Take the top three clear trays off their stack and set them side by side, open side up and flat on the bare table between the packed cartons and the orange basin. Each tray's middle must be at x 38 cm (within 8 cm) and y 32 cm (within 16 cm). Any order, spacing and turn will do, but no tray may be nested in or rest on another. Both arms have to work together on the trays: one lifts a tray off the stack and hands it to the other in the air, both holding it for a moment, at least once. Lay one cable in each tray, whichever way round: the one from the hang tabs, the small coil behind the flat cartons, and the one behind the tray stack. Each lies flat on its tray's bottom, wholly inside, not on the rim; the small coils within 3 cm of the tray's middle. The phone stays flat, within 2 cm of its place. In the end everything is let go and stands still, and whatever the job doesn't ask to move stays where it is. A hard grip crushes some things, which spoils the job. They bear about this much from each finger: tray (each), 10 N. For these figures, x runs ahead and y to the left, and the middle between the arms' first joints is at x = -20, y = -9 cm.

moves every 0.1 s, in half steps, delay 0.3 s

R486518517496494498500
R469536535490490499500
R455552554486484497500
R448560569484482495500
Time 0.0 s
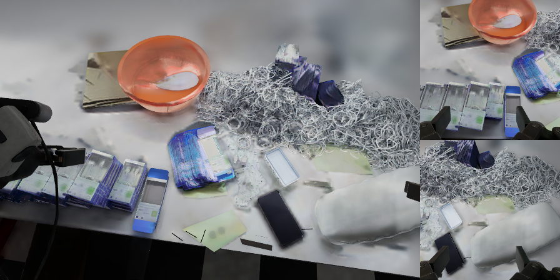C563 R608628287506587549599501485088e570584139 L428631308508587549599498488088e424586156

R449562575482482496500
R449560577482482498500
R449556579482482498500
R449552579482482498500
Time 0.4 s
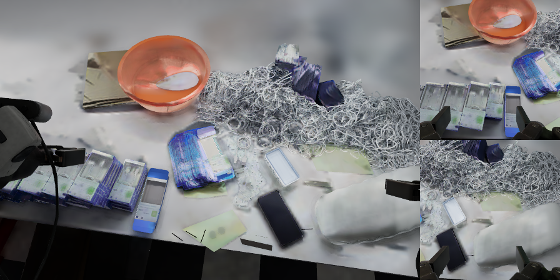C563 R601635292504590544600499492088e574578144 L428631308508587549599498488088e424586156

R460536566486486499500
R458538566486486499500
R456540568486484499500
R448546573486482499500
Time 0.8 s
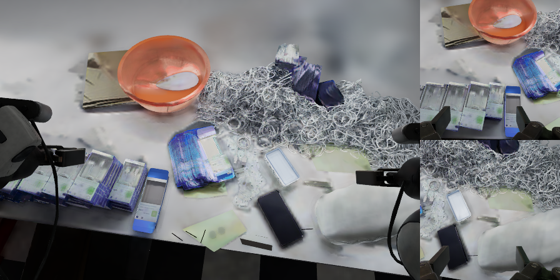C563 R595644299503593537600497500088e578569156 L428631308508587549599498488088e424586156

R456536562488486501500
R454540564488486501500
R452544569486484501500
R446548573486482501500
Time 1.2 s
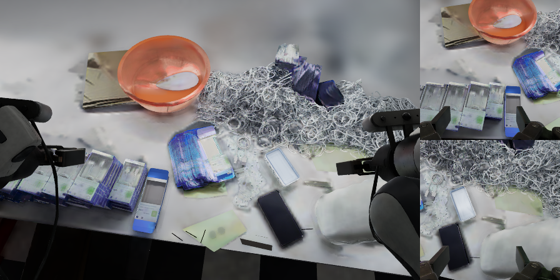C563 R589652308502595530600496509088e581562171 L428631308508587549599498488088e424586156

R456540562488486501500
R454544566488486501500
R452546569488484501500
R447550575486482501500
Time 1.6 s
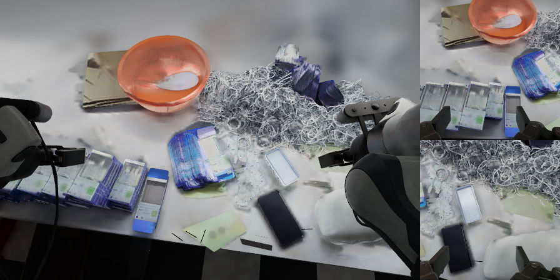C563 R583658315501597523599495516088e581558184 L428631308508587549599498488088e424586156

R454540564488486501500
R452544567488486501500
R450548567486484501500
R444552569484482501500
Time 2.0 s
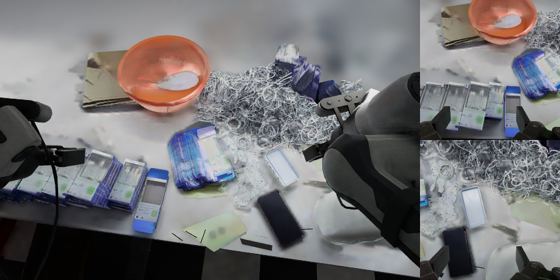C563 R577665322500599517597495524088e581556199 L428631308508587549599498488088e424586156

R453540559486486501500
R455548556484486499500
R457556554482484500500
R457564554480482500500
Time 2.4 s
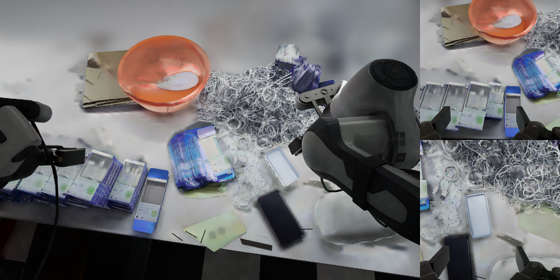C563 R571672330500599512595496531088e580557213 L428631308508587549599498488088e424586156

R466552545484484499500
R472562541488490499500
R479564532492494499500
R484562524494496499500
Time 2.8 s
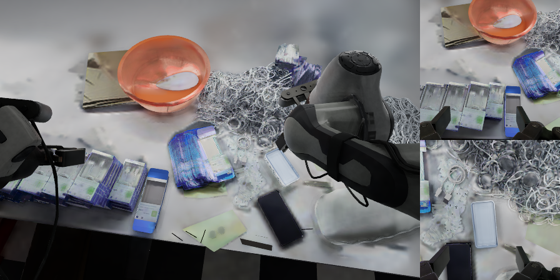C563 R565681336500600504592498538088e578561226 L428631308508587549599498488088e424586156

R486558523
R490538523
R494532519
R495526516
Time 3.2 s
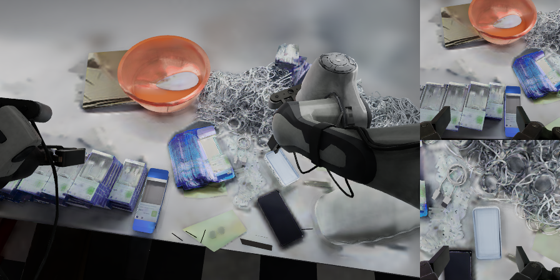C563 R562691339500600499591500540088e577565236 L428631308508587549599498488088e424586156

R497524514
R497524512
R497522512
R497522510
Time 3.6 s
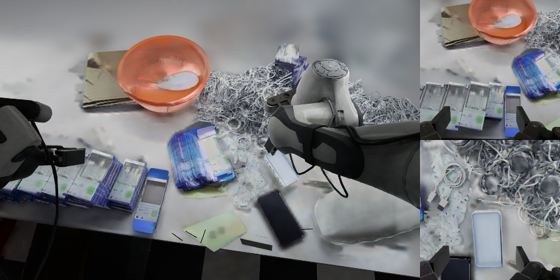C563 R561696340500600499591501541088e577567240 L428631308508587549599498488088e424586156

R497522510
R499522510
R499516510
R499510508
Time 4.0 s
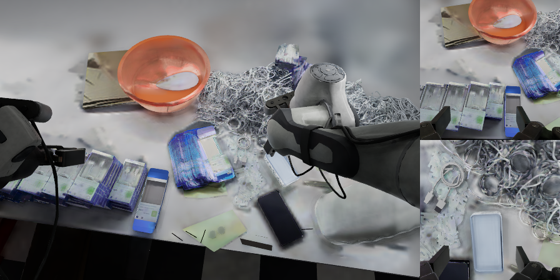C563 R561699341500600499591501541088e577568242 L428631308508587549599498488088e424586156

R499504508
R499502508
R499500508
R499500508
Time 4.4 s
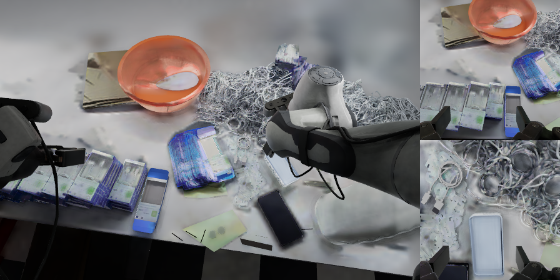C563 R561701341500600499591501541088e577569243 L428631308508587549599498488088e424586156

R499500508
R499502506
R498502504
R500502504
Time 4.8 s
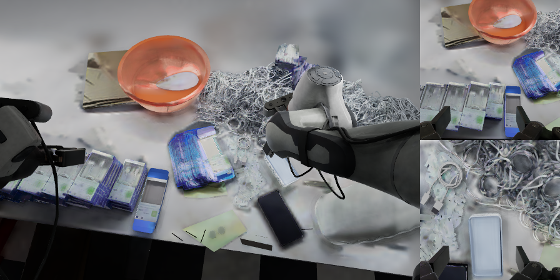C563 R561701341500600499591500542088e577569243 L428631308508587549599498488088e424586156

hold
hold
hold
hold
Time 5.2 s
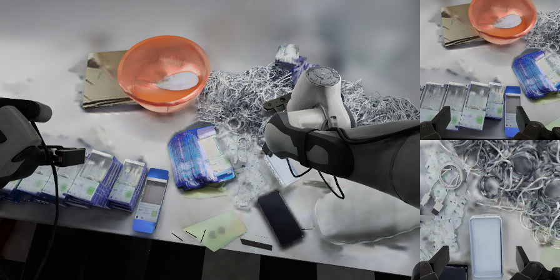C563 R560702342501600500591500542088e576569243 L428631308508587549599498488088e424586156

hold
hold
hold
hold
hold
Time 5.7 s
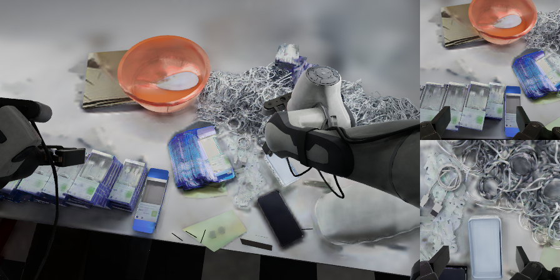C563 R561702342501600500591500541088e576569244 L428631308508587549599498488088e424586156

R500506498500498500460
R500512498500498500460
R500514498500498500460
R500518498500498500460
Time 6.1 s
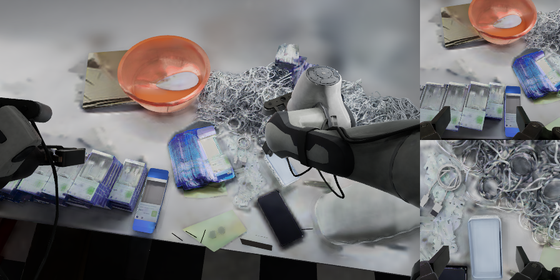C563 R561702342500600500591500541088e577569244 L428631308508587549599498488088e424586156

R500520500500498500460
R500518500502498502460
R500518500502498502471
R500520498502498502488
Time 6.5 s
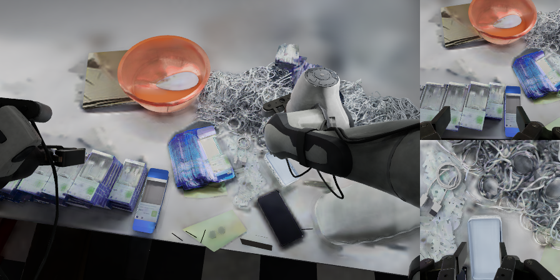C563 R561703342501600499591500542042e576570245 L428631308508587549599498488088e424586156

R502518496
R502518496
R501520494
R501518494500496500500
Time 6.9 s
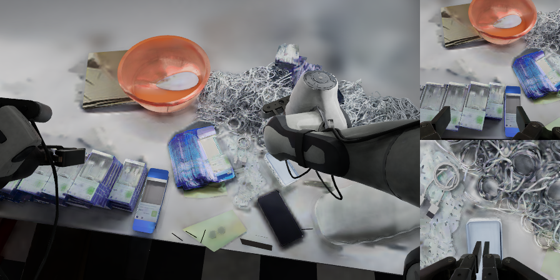C563 R561706342500600500591500542007e576571246 L428631308508587549599498488088e424586156

R501518494
R499520494
R500518496
R500518496
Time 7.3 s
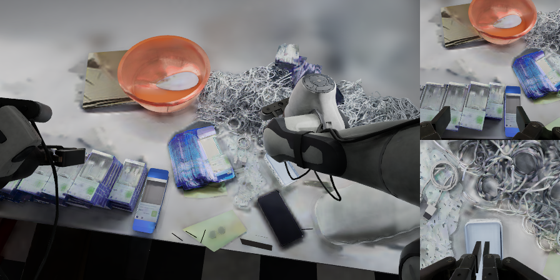C563 R561708342500600499591500542007e576572247 L428631308508587549599498488088e424586156

R502520496
R502518496502496500500
R502518496
R502520496
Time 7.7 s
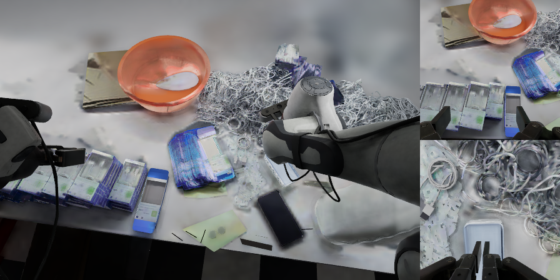C563 R560711342500600499591500542007e576573248 L428631308508587549599498488088e424586156

R501518494
R501518494500496500500
R501520494
R501516494
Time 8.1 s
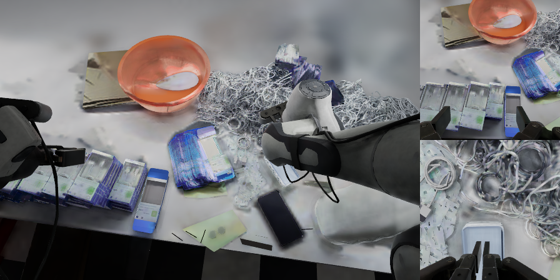C563 R560713342501600500590500543007e576574250 L428631308508587549599498488088e424586156

R502514496
R502512496
R502512498
R502510498
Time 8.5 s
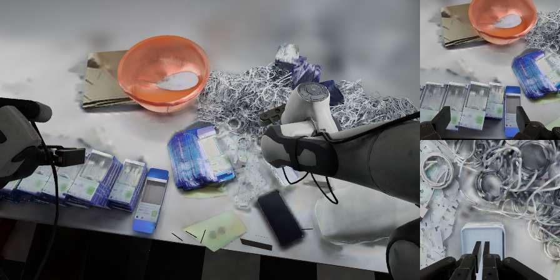C563 R560716342501600499590500543007e576575251 L428631308508587549599498488088e424586156

R502512498
R502512498
R502512498
R502512498
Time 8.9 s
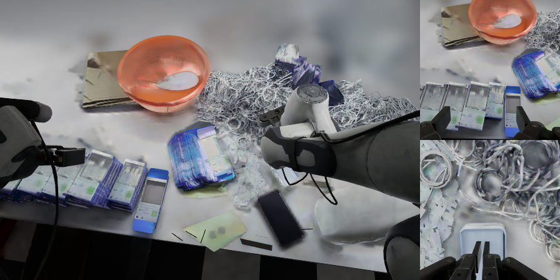C563 R560717342501600499590500543007e576576252 L428631308508587549599498488088e424586156

R502516498
R502518498
R502518498
R502518496
R502518496
R502518496
R500500500500500500500
hold
R500498500
hold
R500480500
R500460500
R500462498
R501464494
R501468488498500500540
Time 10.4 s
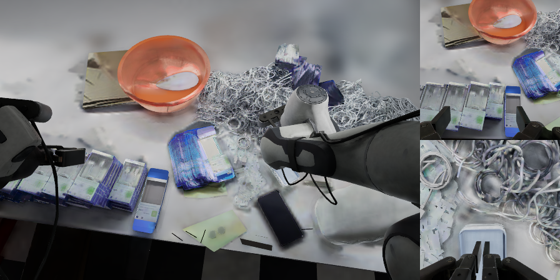C563 R560717342501600500590500543007e576576252 L428631308508587549599498488088e424586156

R503472484496500500540
R503472484496500500540
R501474484498500500540
R501480488498500500540
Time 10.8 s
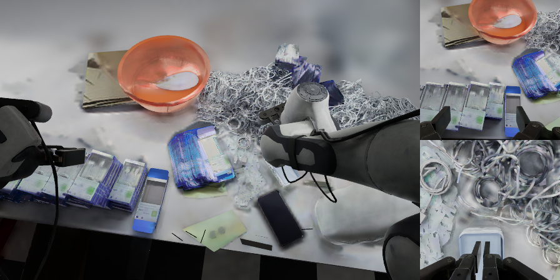C563 R560716344500600501590499543015e576576252 L428631308508587549599498488088e424586156

R499490490500500500540
R499500490500500500528
R497506492500500500515
R498508496
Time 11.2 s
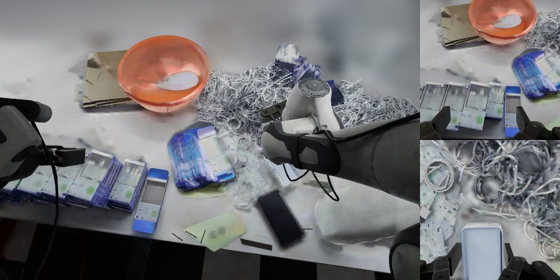C563 R561713343501600500590499543060e576574250 L428631308508587549599498488088e424586156

R496504502
R497502506
R499502508
R501502508
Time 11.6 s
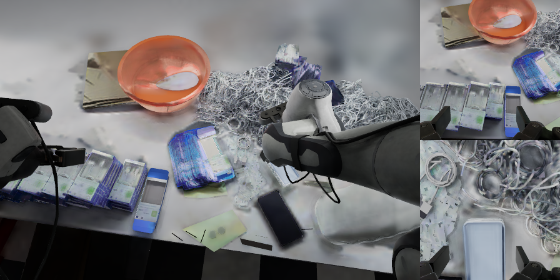C563 R561713341501600499590500543088e576573249 L428631308508587549599498488088e424586156

R501502508
R501502506
R500502504
R498508502
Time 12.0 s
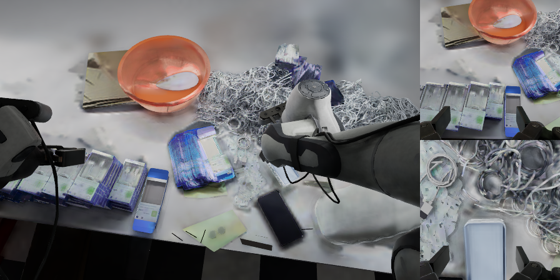C563 R560712341501600499590499543088e576573249 L428631308508587549599498488088e424586156

R500514502500498502500
R500518500
R500522500
R500528500500496502500
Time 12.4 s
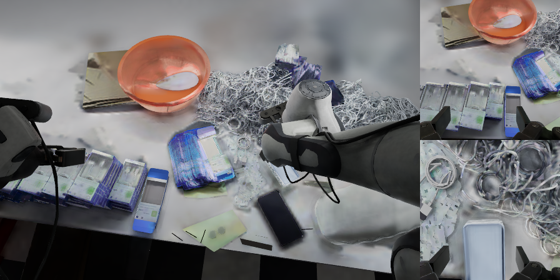C563 R560712342501600500590499543088e576573249 L428631308508587549599498488088e424586156

R500526502
R500524504
R500518504
R502514504
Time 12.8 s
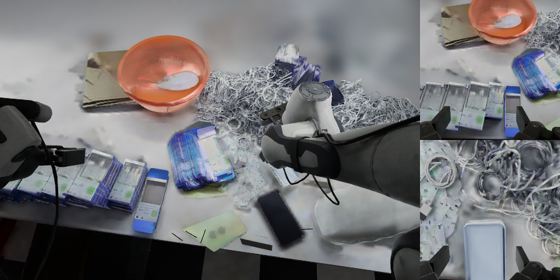C563 R560713341501600500590499543088e576573249 L428631308508587549599498488088e424586156

R502512504
R502512504
R500512504
R501510506
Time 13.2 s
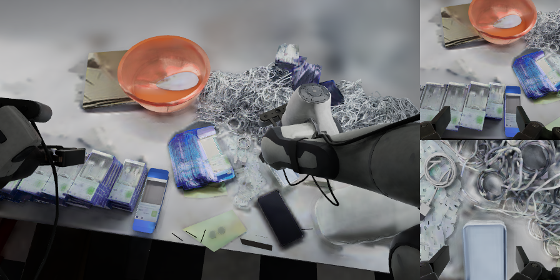C563 R560715341500600500590499543088e576574250 L428631308508587549599498488088e424586156

R501506506
R501502506
R499498506
R496496504
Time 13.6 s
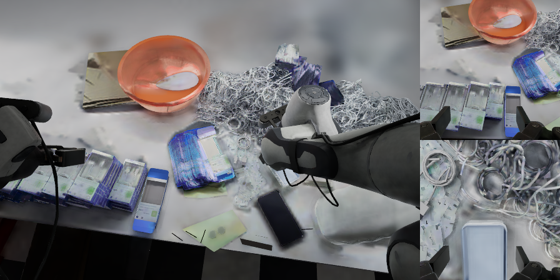C563 R561716341500600500590500544088e576574251 L428631308508587549599498488088e424586156

R496498502
R496498498
hold
hold
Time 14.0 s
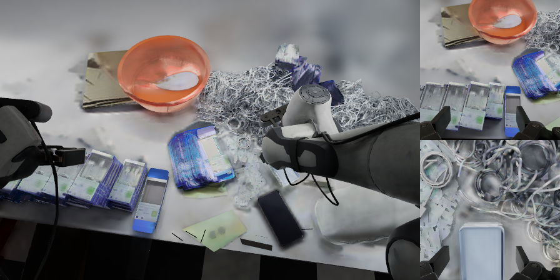C563 R561716342500600501590500544088e576575251 L428631308508587549599498488088e424586156

hold
hold
R502502498
hold
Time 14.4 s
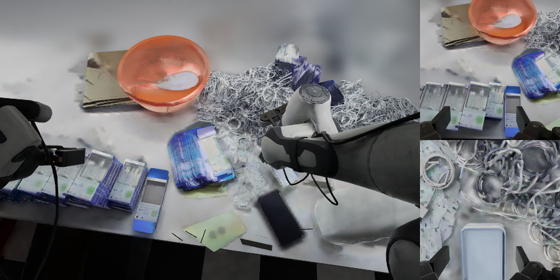C563 R560716342500600500590500545088e576575251 L428631308508587549599498488088e424586156

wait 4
R500500500498500498475
R500500500498500498475
R498500500500500500475
R498500502500500500492
hold
hold
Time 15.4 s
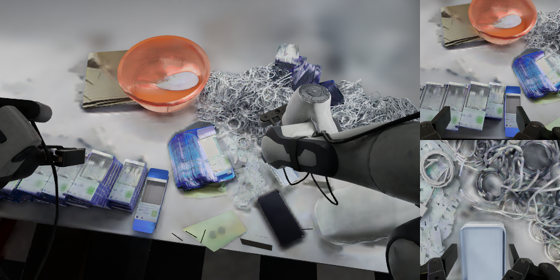C563 R561716342500600499590500544071e576575251 L428631308508587549599498488088e424586156

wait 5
R500498500
R500496500
R500494500
R500492500
R500488498
R500486498
R502484496
R501482494
R501482488498500498500
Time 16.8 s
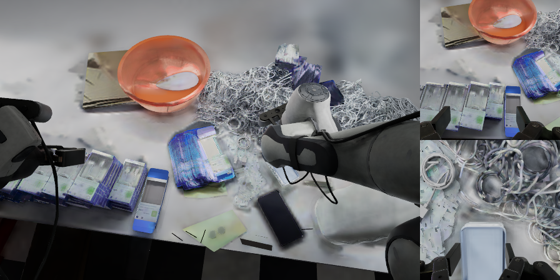C563 R560716342500600500590500545063e576575251 L428631308508587549599498488088e424586156

R499480484
R498478480496500498500
R498476476494500499500
R500464478
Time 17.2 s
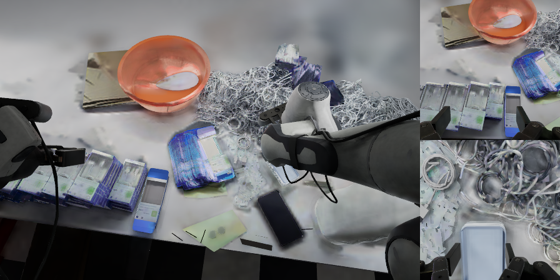C563 R560716342500600499590501545063e576575251 L428631308508587549599498488088e424586156

R500450482
R501432486
R503420486
R503432486
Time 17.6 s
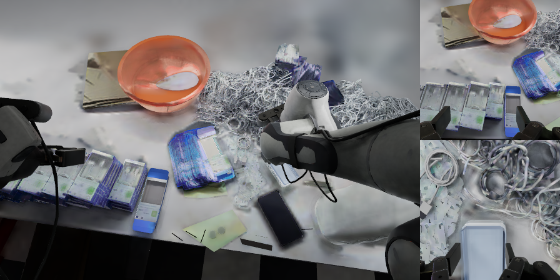C563 R560715341500600496589501545063e576575251 L428631308508587549599498488088e424586156

R503450484
R501468484
R501482484
R500486482
